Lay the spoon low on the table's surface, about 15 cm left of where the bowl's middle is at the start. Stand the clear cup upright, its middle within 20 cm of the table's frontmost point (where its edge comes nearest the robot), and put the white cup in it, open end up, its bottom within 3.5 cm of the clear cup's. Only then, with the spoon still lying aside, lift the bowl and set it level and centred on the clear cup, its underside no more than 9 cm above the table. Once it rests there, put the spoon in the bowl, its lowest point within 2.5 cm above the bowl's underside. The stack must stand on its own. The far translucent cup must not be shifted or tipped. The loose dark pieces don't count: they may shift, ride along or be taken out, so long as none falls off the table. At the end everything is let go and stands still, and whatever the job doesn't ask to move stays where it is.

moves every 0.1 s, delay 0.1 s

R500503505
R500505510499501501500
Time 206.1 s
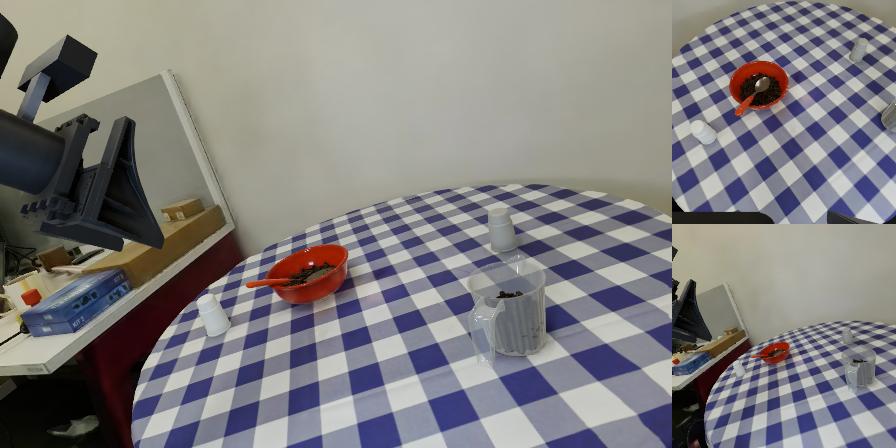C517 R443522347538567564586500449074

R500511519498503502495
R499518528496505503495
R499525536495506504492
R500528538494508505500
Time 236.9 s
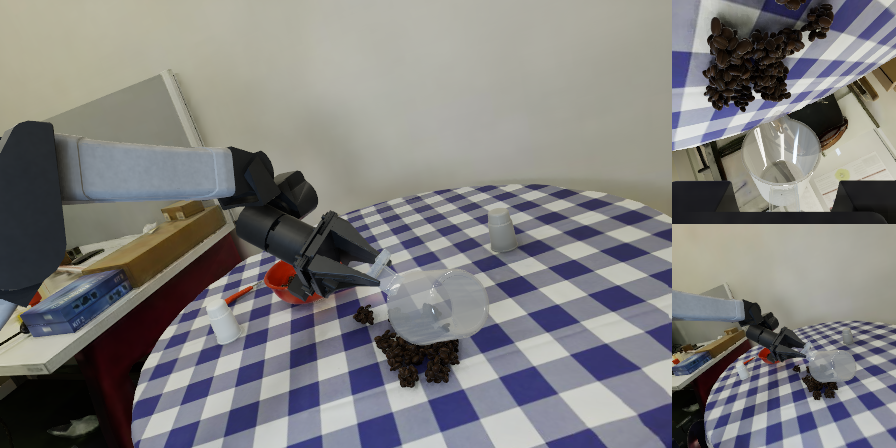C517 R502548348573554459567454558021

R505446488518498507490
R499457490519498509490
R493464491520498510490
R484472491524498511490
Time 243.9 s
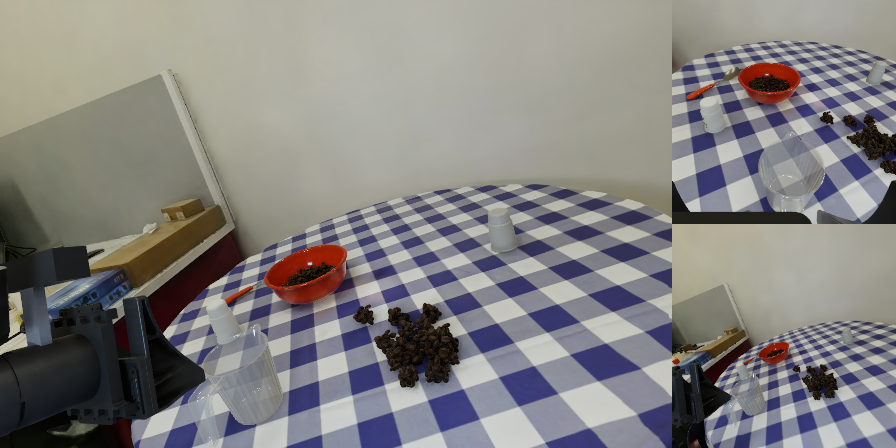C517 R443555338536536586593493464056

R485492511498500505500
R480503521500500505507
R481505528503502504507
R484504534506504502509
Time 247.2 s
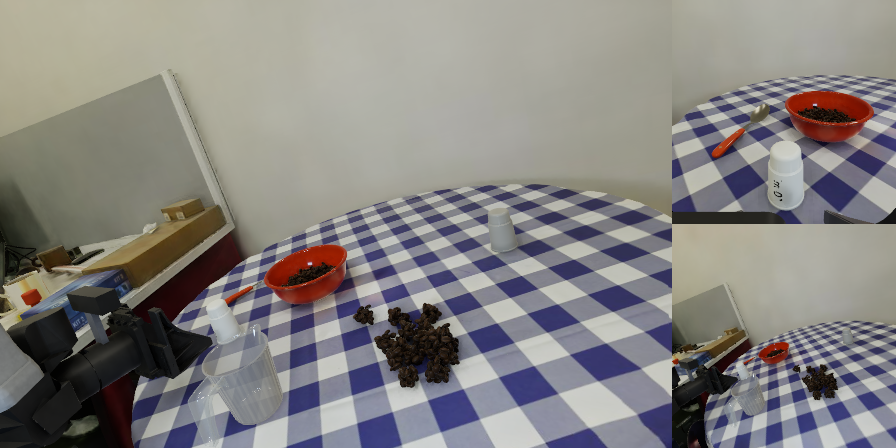C517 R420575389555510583584500445068

R502504502
R501503500
hold
hold
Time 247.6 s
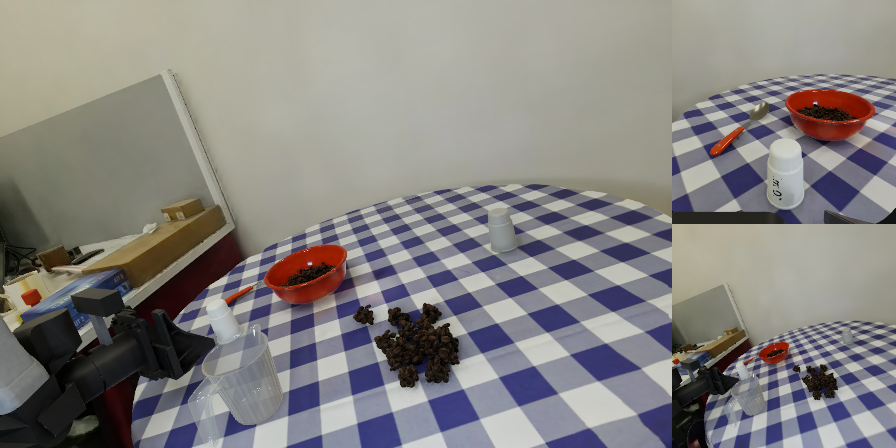C517 R421576390554510583584499445068

hold
hold
R503501504
R505501507
R511502514
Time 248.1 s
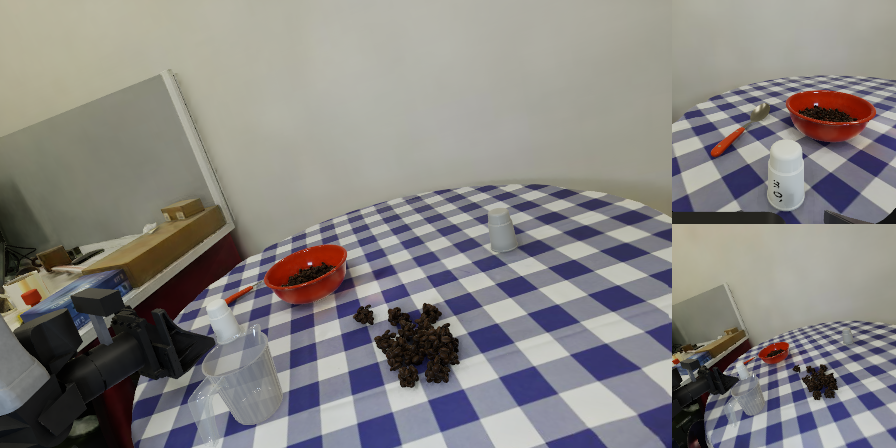C517 R421576390554509584584499446068

R513504517
R510506513
R508509511496500500500
R506511509495500500500
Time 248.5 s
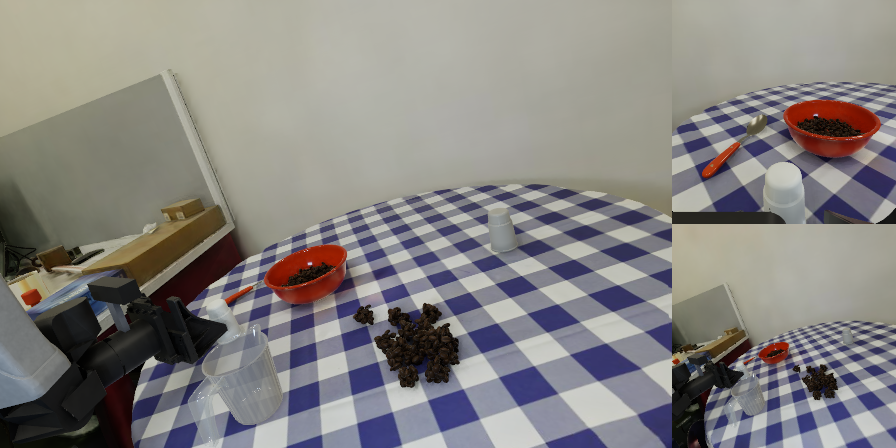C517 R425574396555506583583501445068

R506511509495500500500
R506511507495500501500
R504510503495500501500
R503510503496500501500
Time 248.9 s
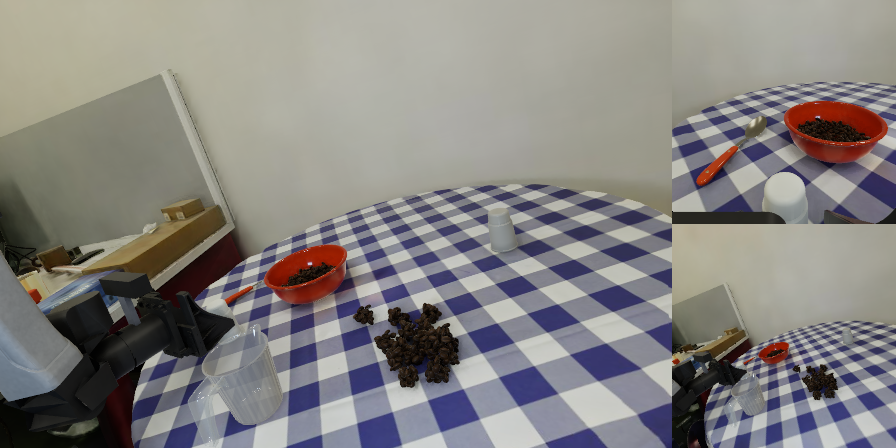C517 R428575399555507583583501445068

R503510504496499500500
R504510506496500500500
R505509506496500500500
R504508504496500501500
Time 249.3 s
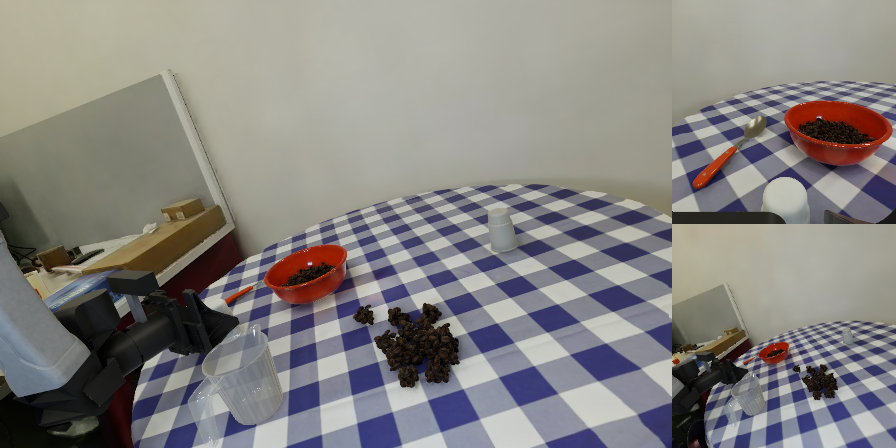C517 R429576401555507583583500445068

R502508501496500501500
R501509499496500501500
R500509498497500501500
R499508498497500501500
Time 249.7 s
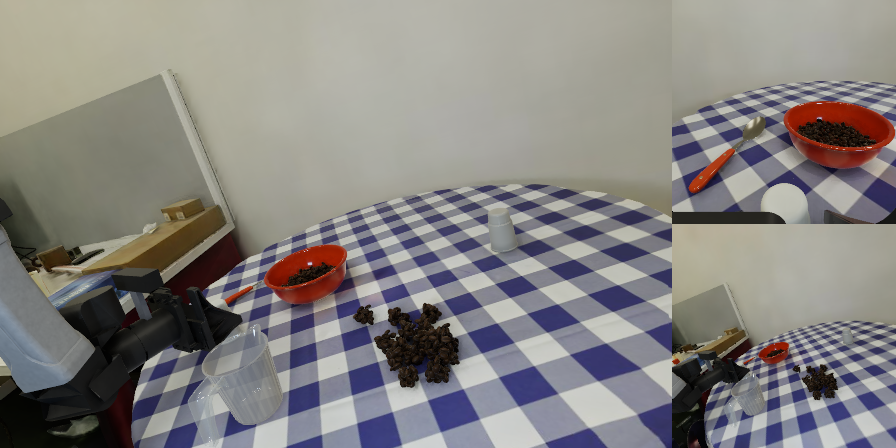C517 R430576402555507583583500445068

R499507498
R500505499
R500504499
hold
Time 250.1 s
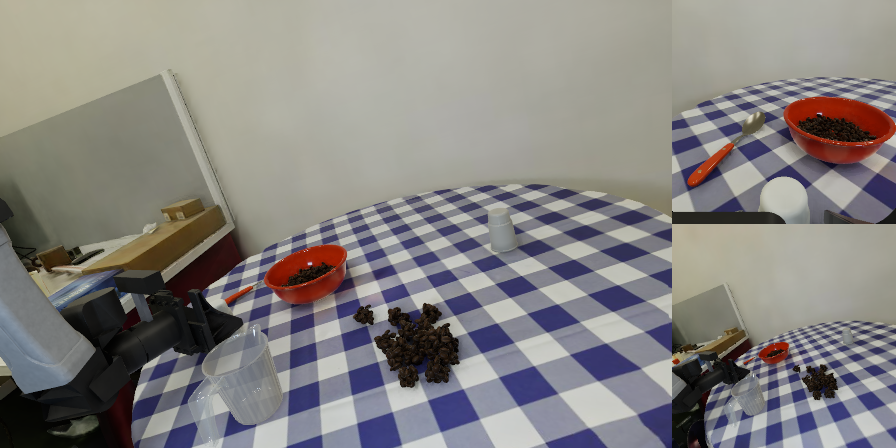C517 R430578402555510583583499445068

hold
hold
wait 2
R500499501501500500495
R500499501501500500495
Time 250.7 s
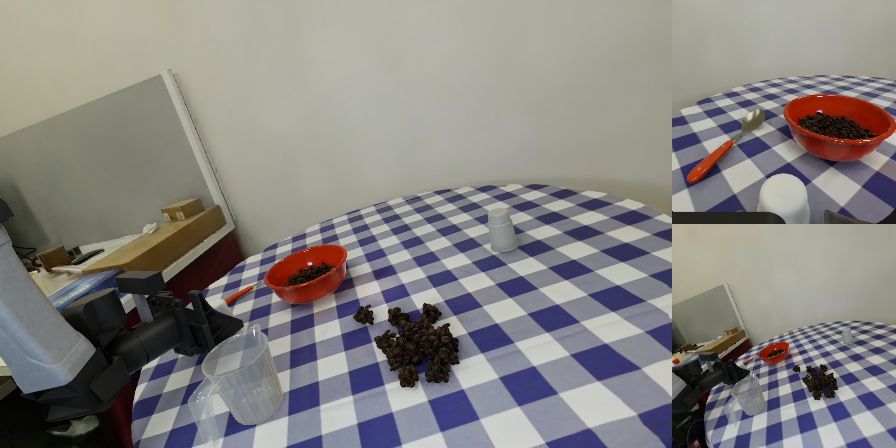C517 R430578402555510583583499445068

R500499501500500500490
R500499500500500500490
R500499500500500500490
R500499500500500500490
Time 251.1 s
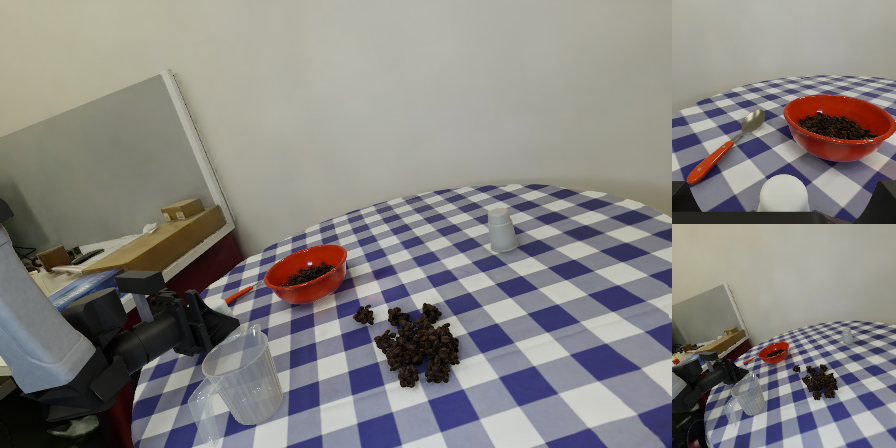C517 R430578402555510583583499445049

R500499500500500500490
R500499500500500500490
R500499500500500500490
R500499500500500500495
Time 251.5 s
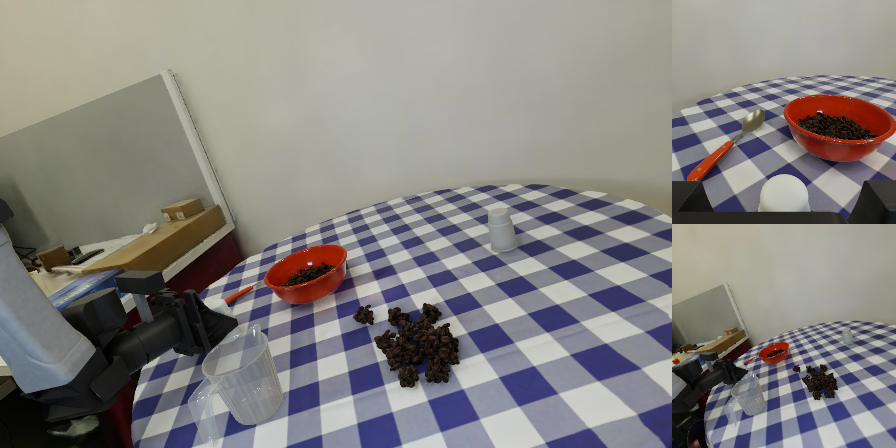C517 R429578402555510583583499445039

R500499500500500500490
R500499500500500500495
R500499500500500500495
R499496498498500501495
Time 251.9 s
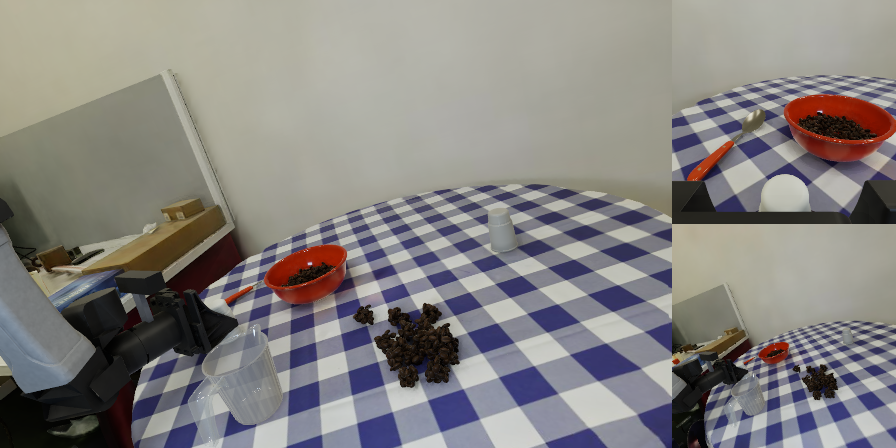C517 R429578402555510583583499445037

R498492496495500503505
R495489493490499506500
R493485490485499508500
R491487487482498511500
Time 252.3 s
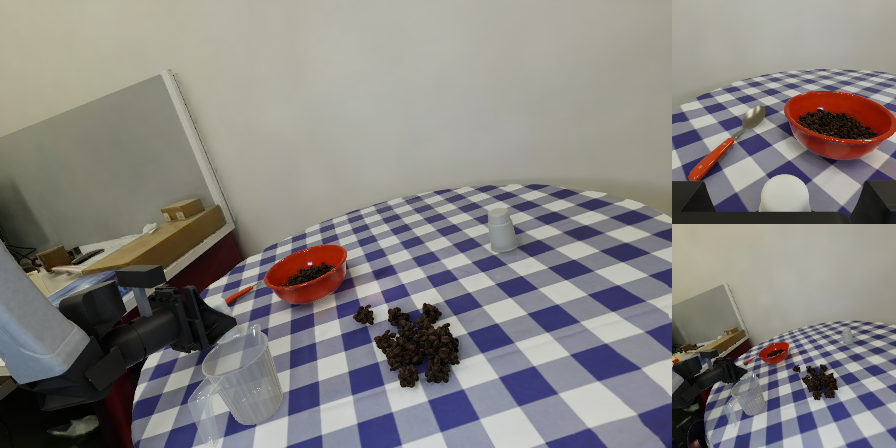C517 R429576402554516582584498445037

R490494484478498512500
R490504482475498513500
R489510481473498514500
R488511479472497515500
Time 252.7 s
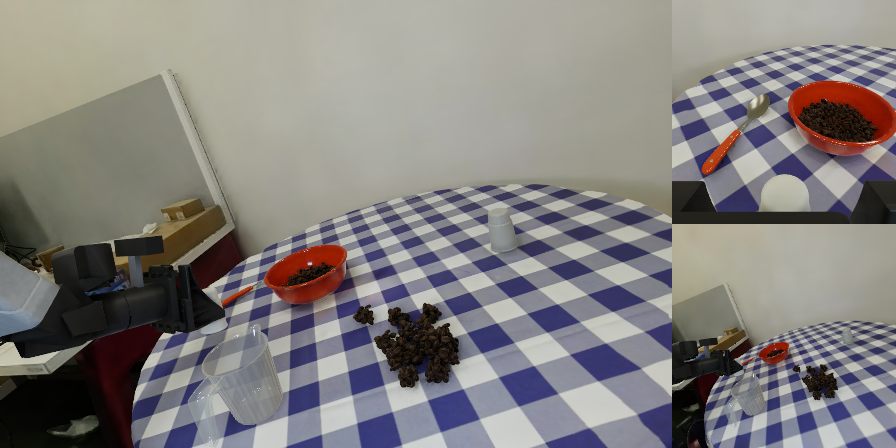C517 R427572399550536579585498447037

R488510477472497515500
R487507476473497515500
R486505475473498515500
R485502475473498515500
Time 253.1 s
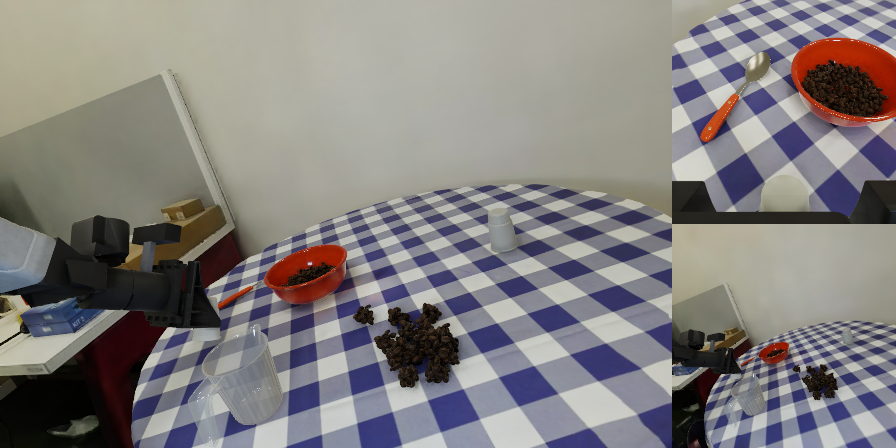C517 R425574396542561567586497449037

R485502475474498515500
R486505474473497515500
R486513471471497515500
R485519467469497515500
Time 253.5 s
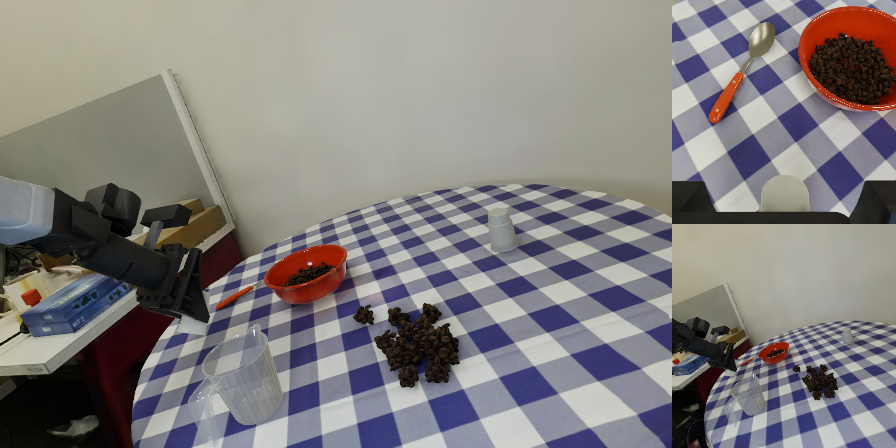C517 R422570394532578554587499451038

R483520465468497515500
R483516466470497515500
R485512470473498514500
R488509473478498512500
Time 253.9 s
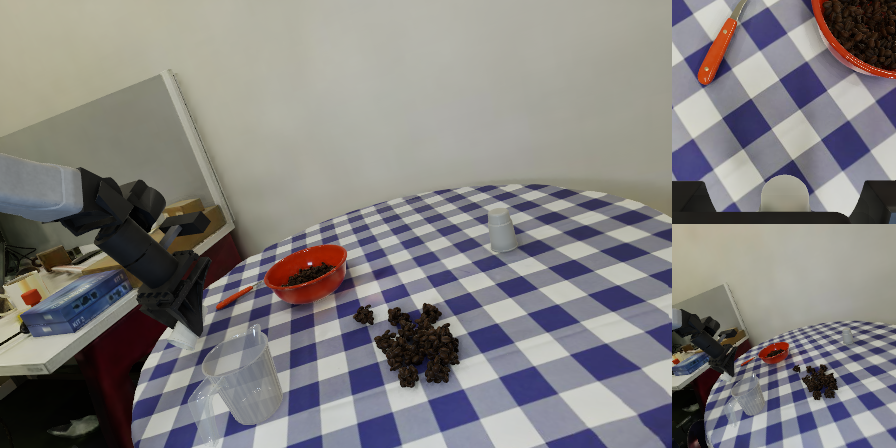C517 R419573389519593532588498453038

R489508475478498511500
R489508477477498512500
R491508482482498510500
R492509482481498510500
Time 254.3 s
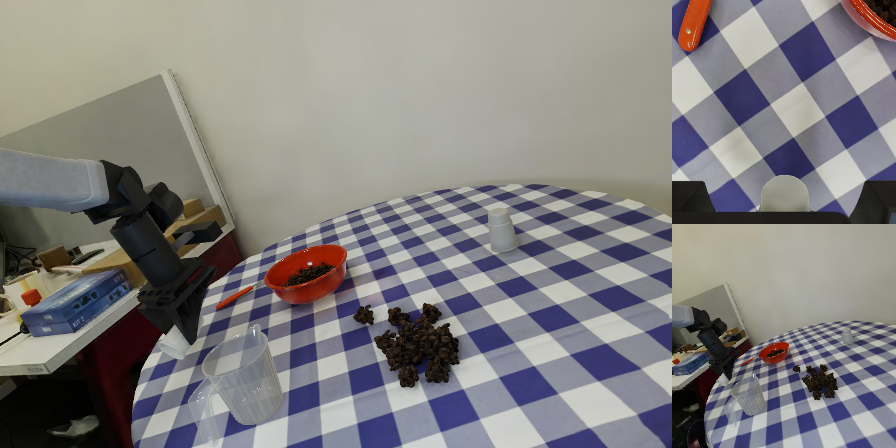C517 R417574386509598515589499454038

R493510480478497511500
R495508488483497509500
R496507486488497506500
R495503482491497504500
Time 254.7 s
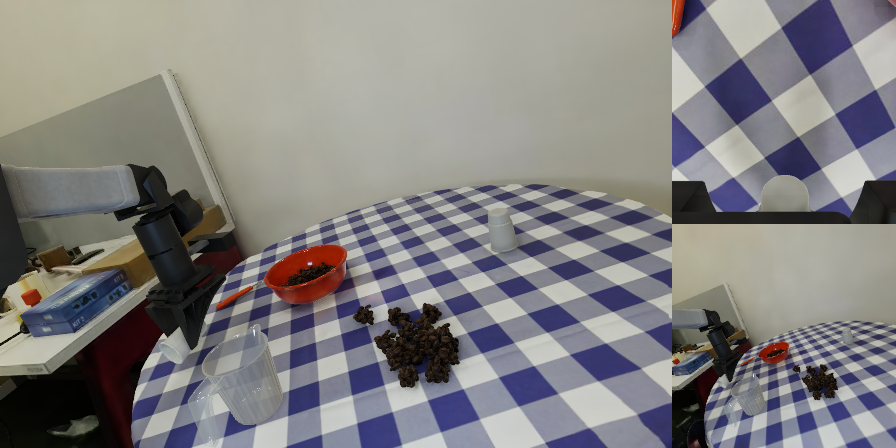C517 R416576385501600501588500453038

R496500488495497502500
R498502495498497501500
R499502498499497501500
R499502499
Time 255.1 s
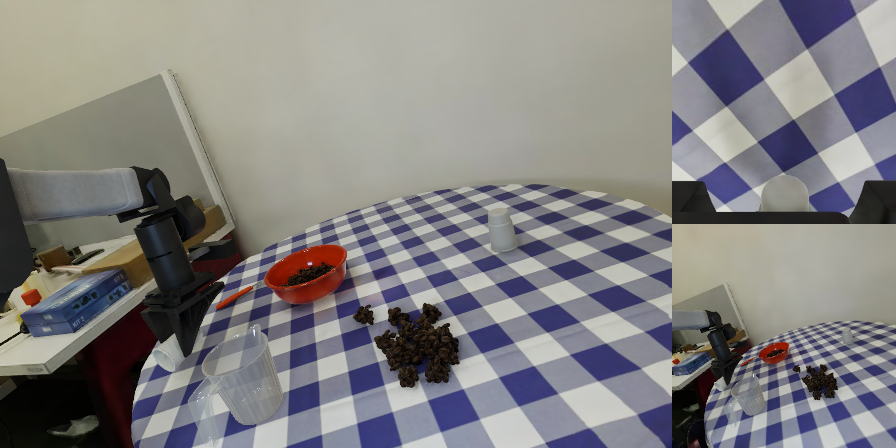C517 R415576381498600495589499454038

R499503500
R499503500
R499503501
R499503500
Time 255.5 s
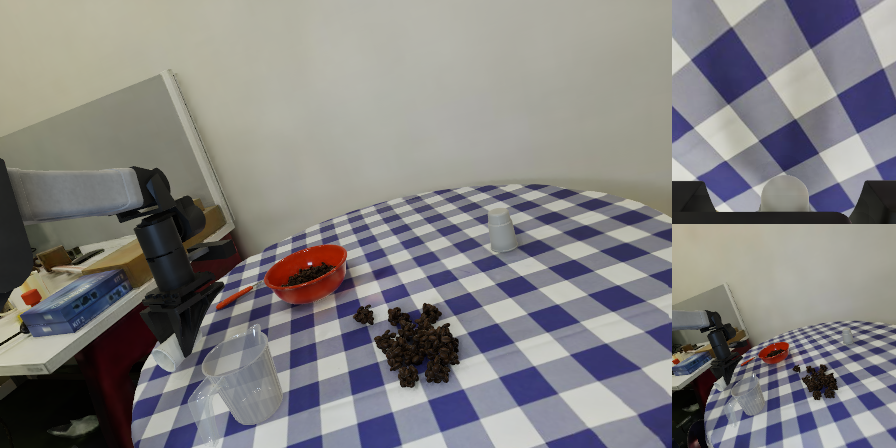C517 R415576381498600495590500456038

R500502500
R500502500
R500502500
hold
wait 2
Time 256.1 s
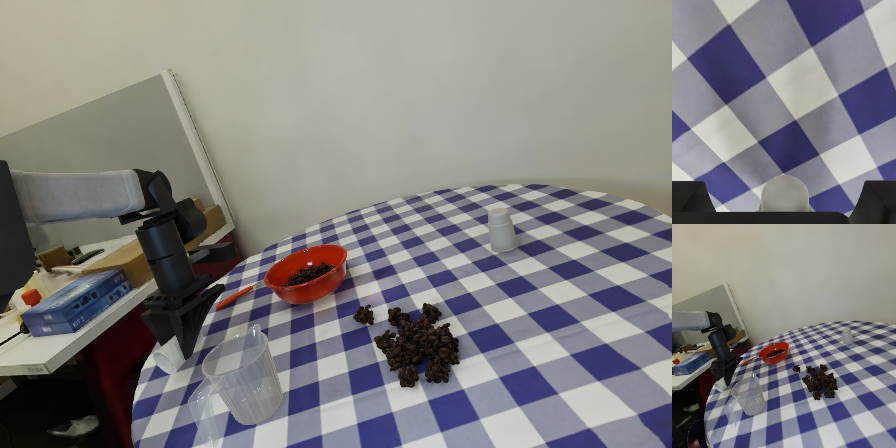C517 R415577381498600494590499456038

R500498502
R500498502
R500501502
R501504502
R500508501
R500512500
R500514499
R500513498
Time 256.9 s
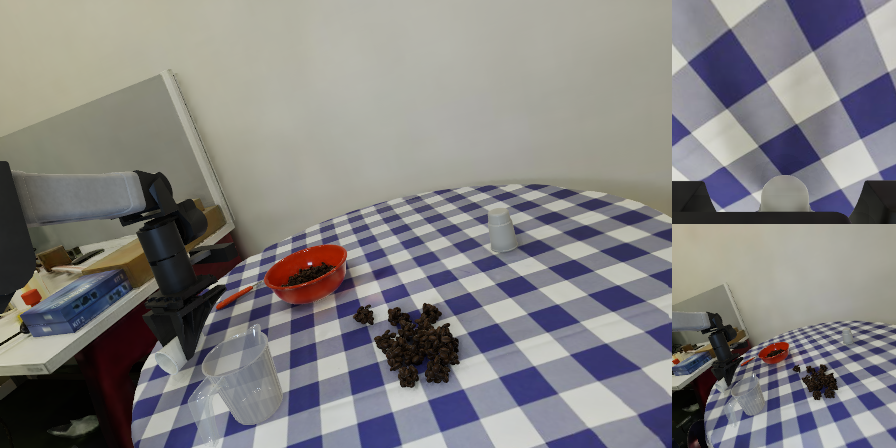C517 R415578382498600495590500456038

R500509498
R499508498
R499507497
R499507496
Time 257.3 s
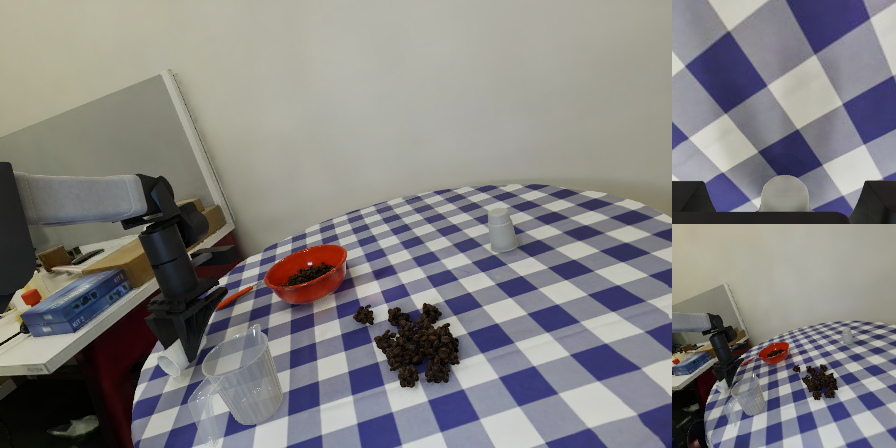C517 R415579382498600496590500456038

R499506496499500500526
R499506496499500500526
R499504497499500500518
hold
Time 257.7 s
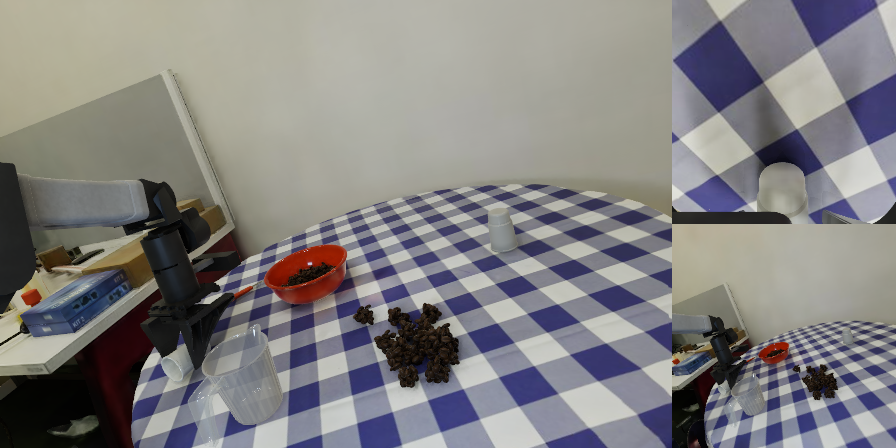C517 R415581381498600494590499456065

R501498502
R501498501
R501497501
R500493500503500499500
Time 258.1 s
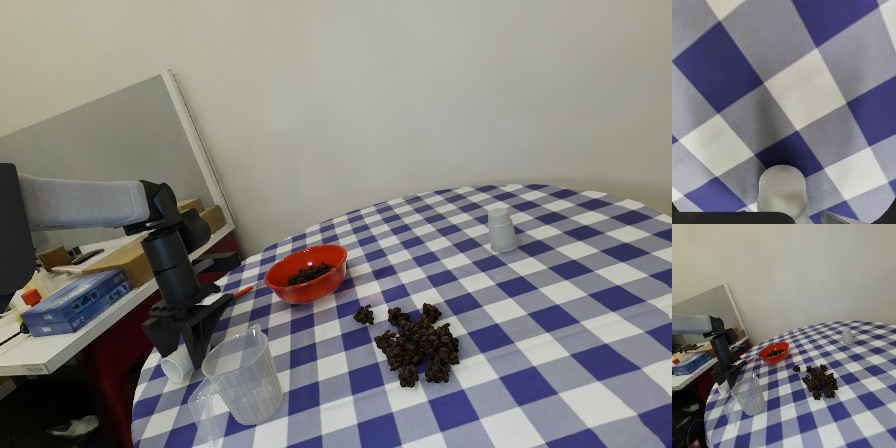C517 R415581381498600494590499456064

R500489500505500497500
R501479500511500495500
R502466506518501492500
R503458512525501489500
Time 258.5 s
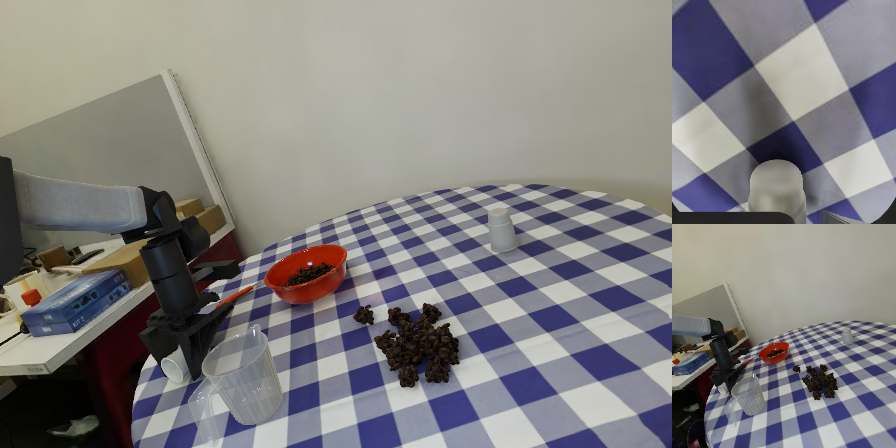C517 R415583377498600494590499456064

R503458517530501486500
R501467516531501485500
R500476513531501485500
R501482513531502486500
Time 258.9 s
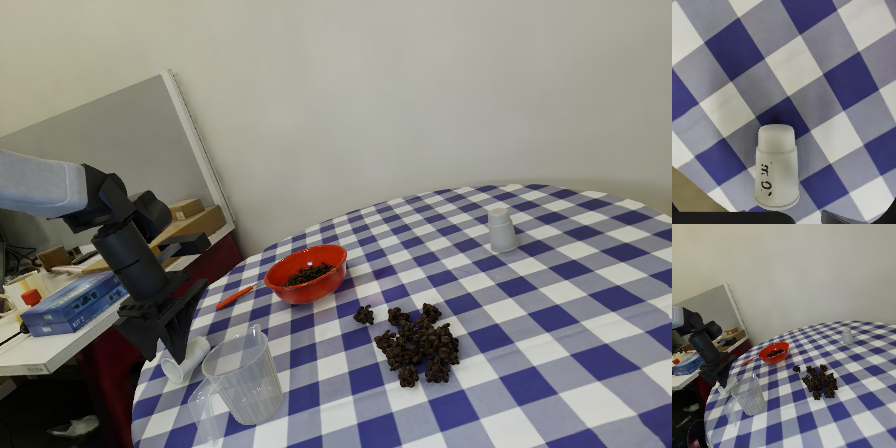C517 R414573375508598516590499457064

R502481514531502486500
R502478516532503486500
R502475517534503486500
R501473516534503486500
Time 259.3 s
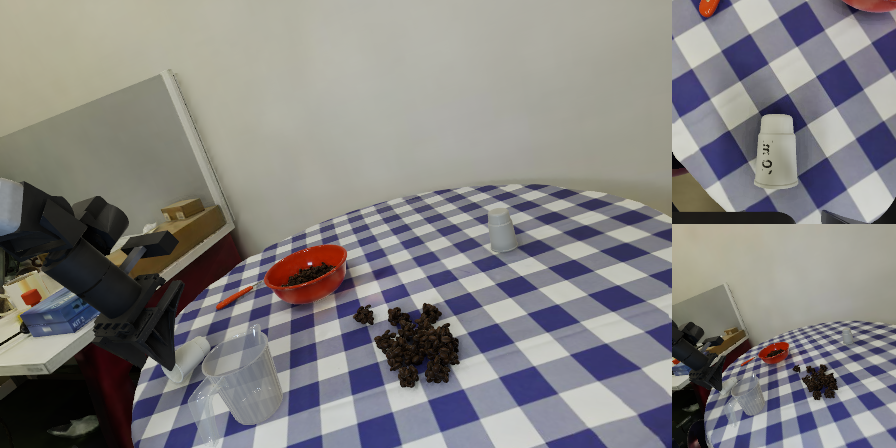C517 R412572371520591538591498458064

R501473514533503486500
R502472514533504486500
R502471512533504487500
R502472511533504487500
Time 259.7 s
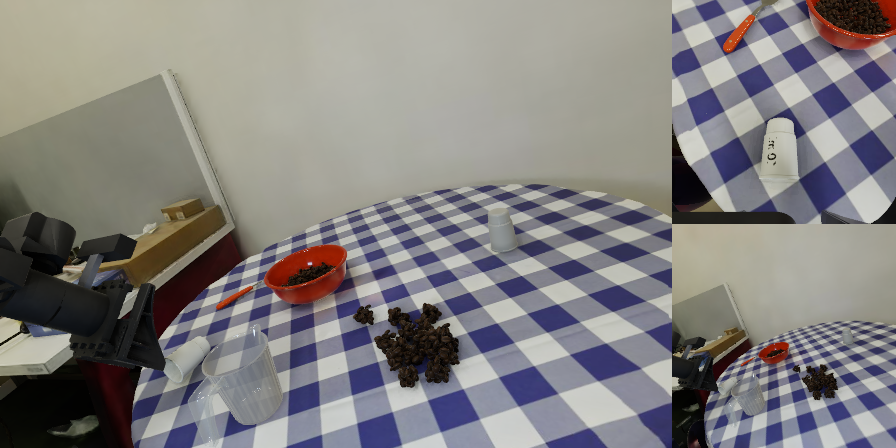C517 R411570369530575559591497458064

R502471511533503487500
R503474512533503487500
R504477513533503486500
R505481514532503487500
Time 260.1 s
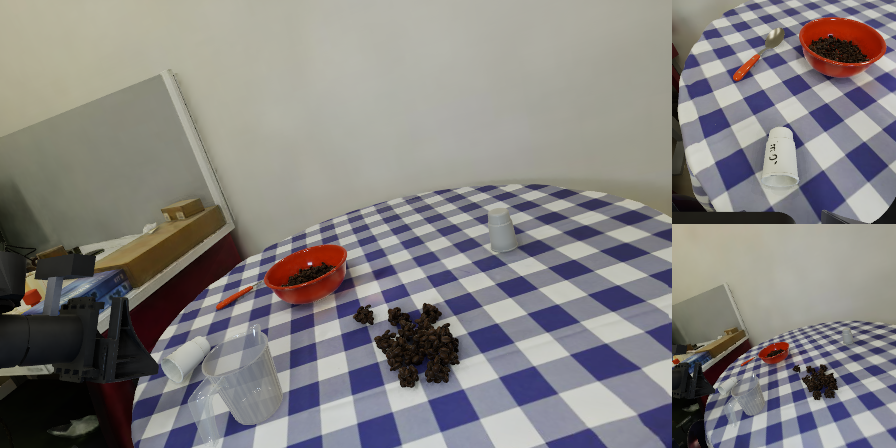C517 R410569368538554575590497457064

R505484516531503487500
R505490515527503490500
R504490513524502492500
R503482513520502495500
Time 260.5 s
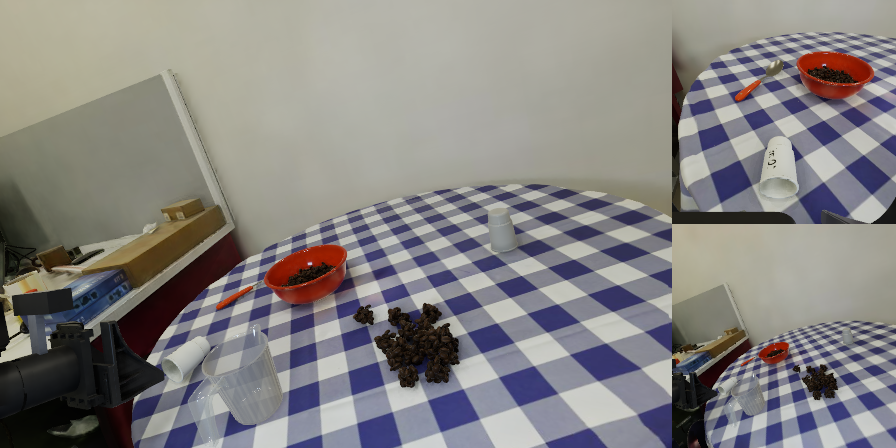C517 R410573368543534584590496456064

R502481512516502497500
R501483510512502498500
R501493506508501498500
R501499503504501498500
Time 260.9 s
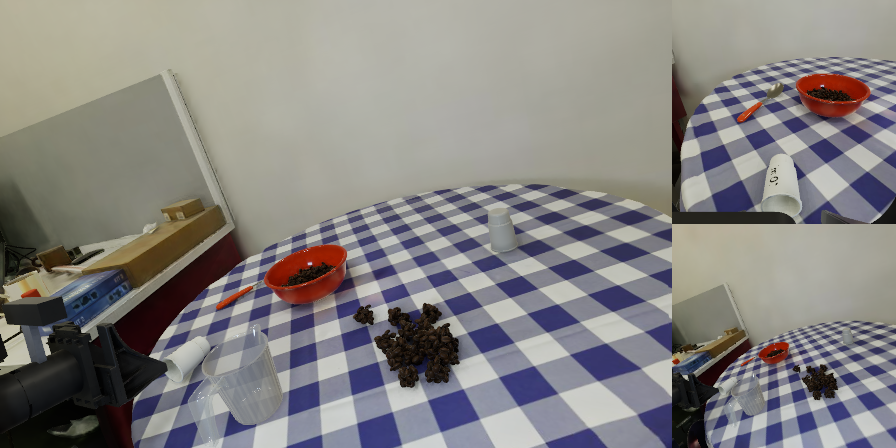C517 R411571371544521587589499455064

R501502501
R501503501
R501505501
R501506500
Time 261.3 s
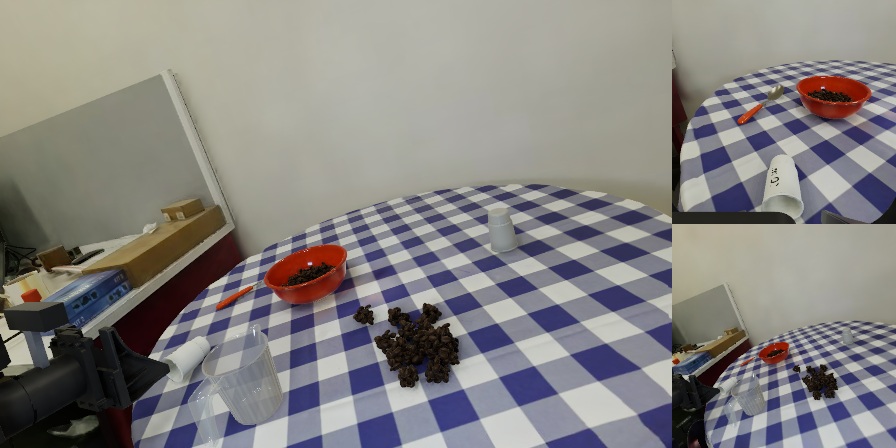C517 R411572371544519588589500455064

hold
R500498501
R500497501
R501498500
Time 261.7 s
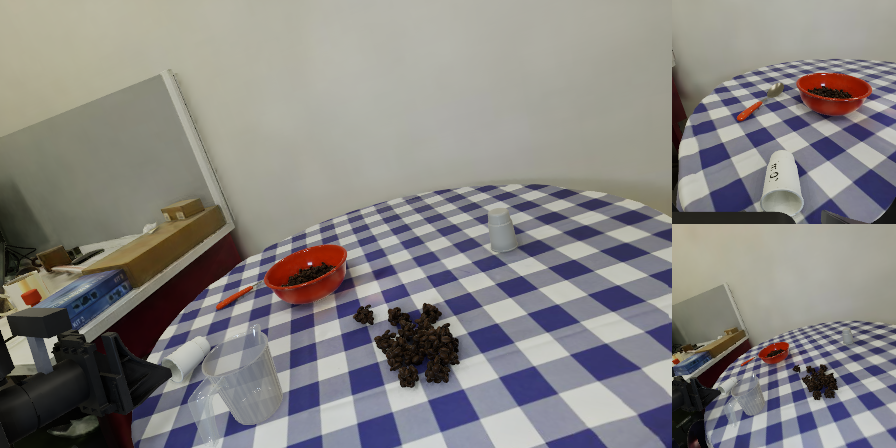C517 R411573371544519588589500455064

hold
hold
hold
hold
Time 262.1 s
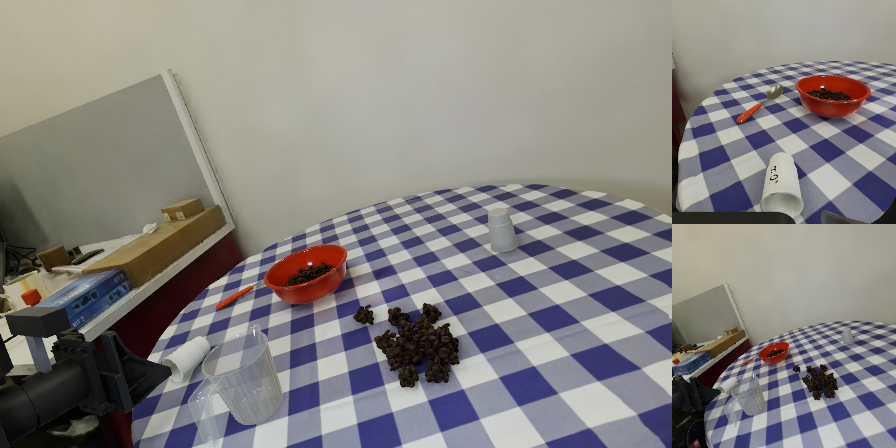C517 R411573371545518588589500455064

hold
hold
hold
hold
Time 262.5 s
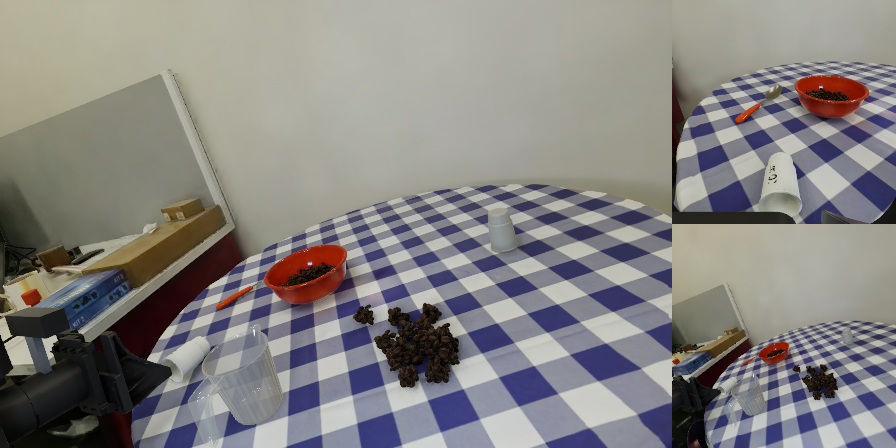C517 R411573371545518587589499454064

R500502503
R501503505
R503505509
R505504514
R506504518502499501500
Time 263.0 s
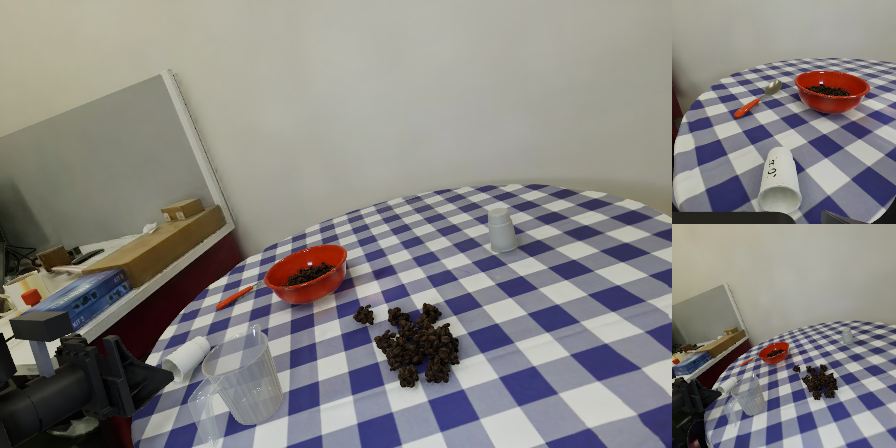C517 R411575372545520587589498454064

R506504519
R506502515
R504501514
R503500513502497500500
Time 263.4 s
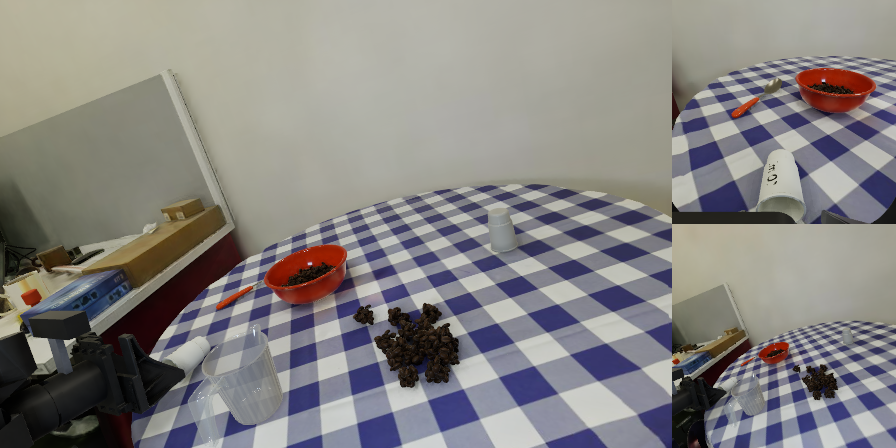C517 R413578375545520587589498454064

R503501513
R503500510
R503500510
R503500512
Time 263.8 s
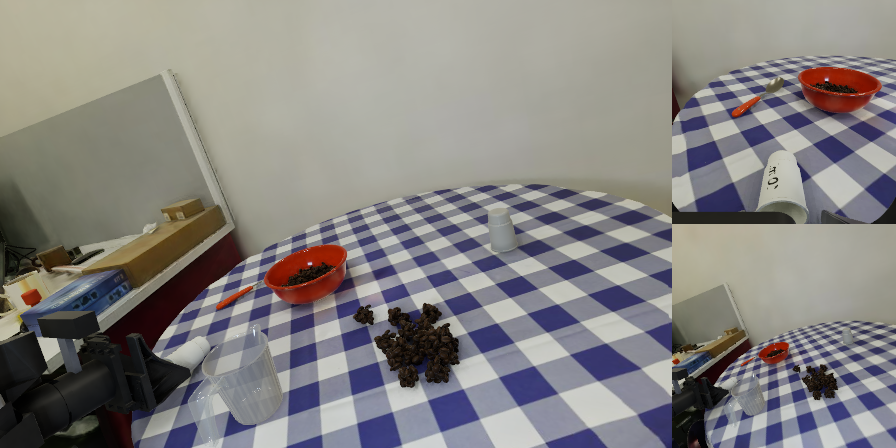C517 R413579377544520587589498455064

R504500512
R503499510
R502498507
R501497506
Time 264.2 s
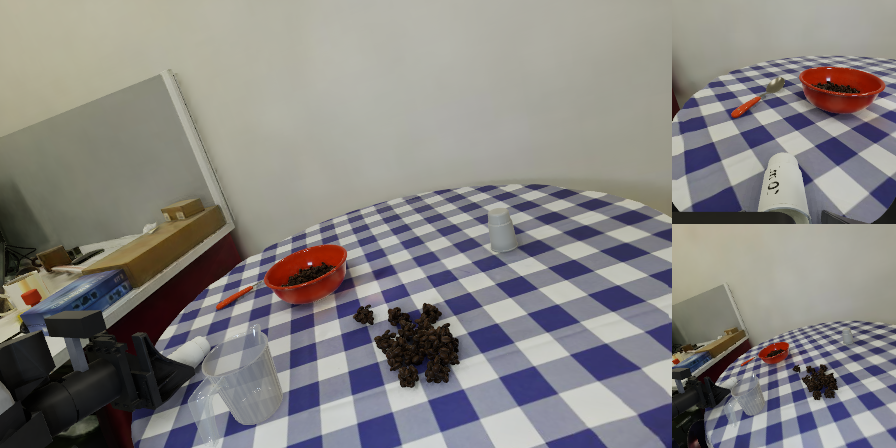C517 R414580379544519588590498456064

R501497506
R501497506
R501497506
R501498505
R501500502
hold
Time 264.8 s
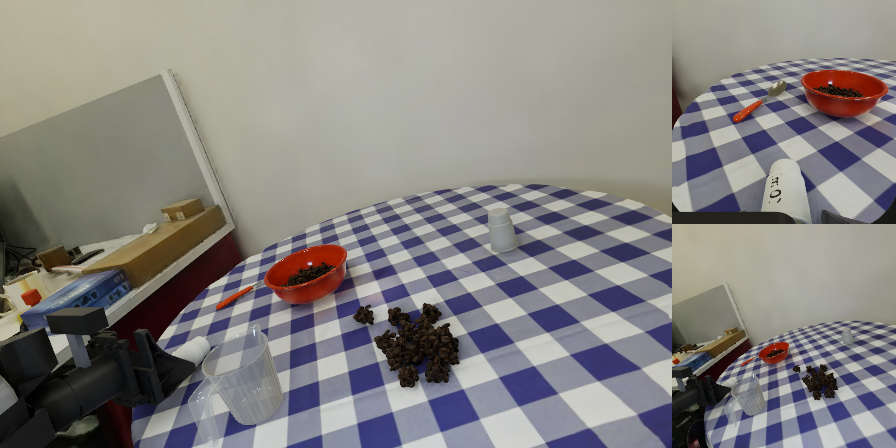C517 R414579380543518588590499456064

hold
hold
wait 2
R501499500500501500495
R500499500500501500495
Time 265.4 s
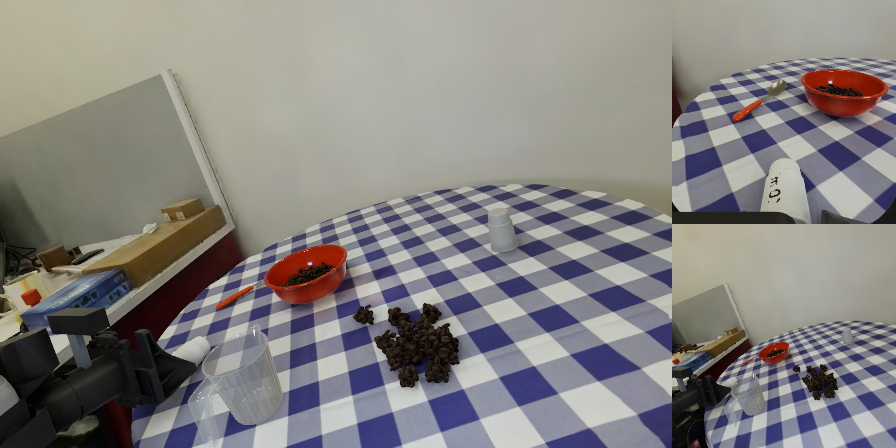C517 R414580380543518588590499456062

R500499500500500500490
R500499500500500501490
R500500500500500501495
R500500500500500500490
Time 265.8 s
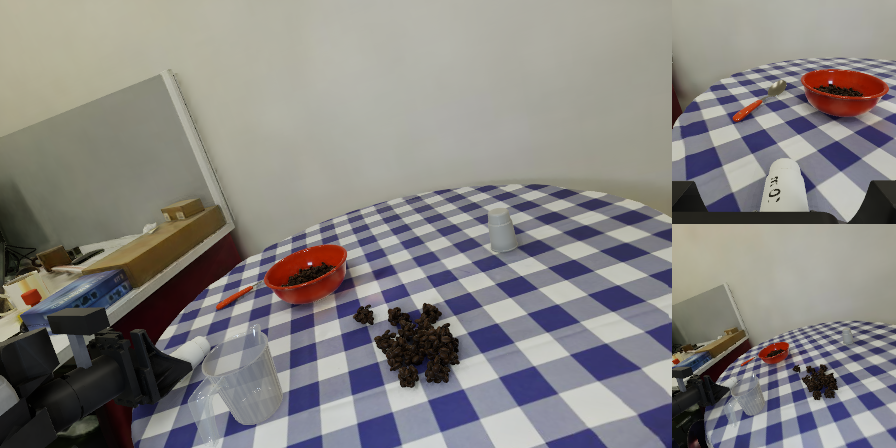C517 R414580380543518588590499456045

R500500500500500500490
R500500500500500500490
R500500500500500500490
R500500500500500500495
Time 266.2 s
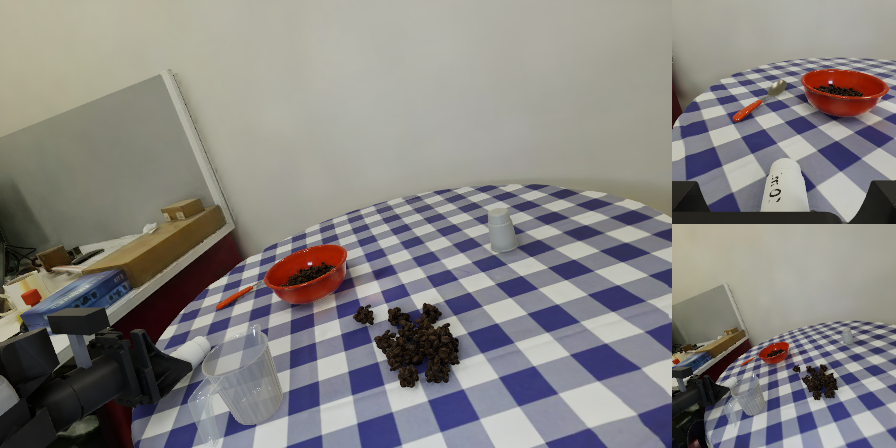C517 R414580380543518588590499456041

R500500500500500500495
R500494500498500502495
R500489500496501503505
R500478500491501505500
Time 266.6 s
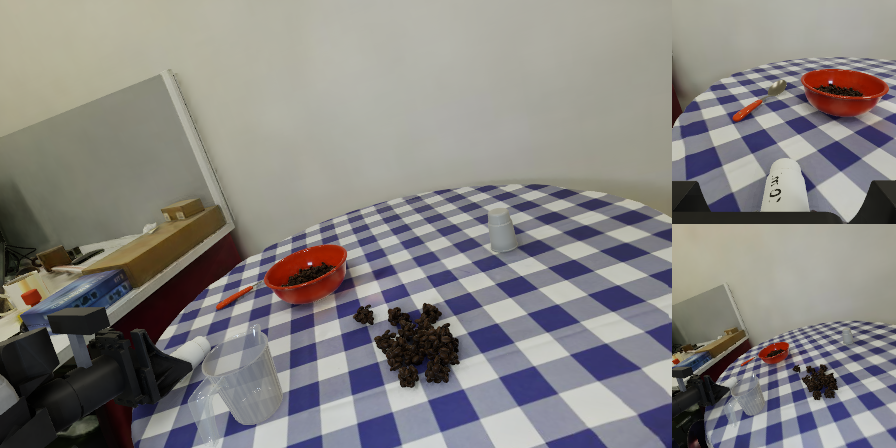C517 R414579380543519588590499456041

R500469500488501508500
R503466497483501510500
R505472491478502512500
R509486480471501513500
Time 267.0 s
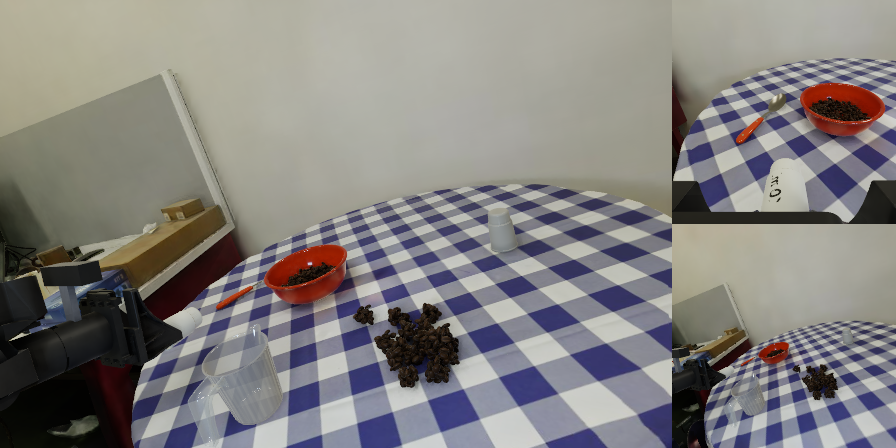C517 R416564383543525587589502455041

R511498470465501515500
R513505463463500516500
R513504459463500517500
R511500458464500517500
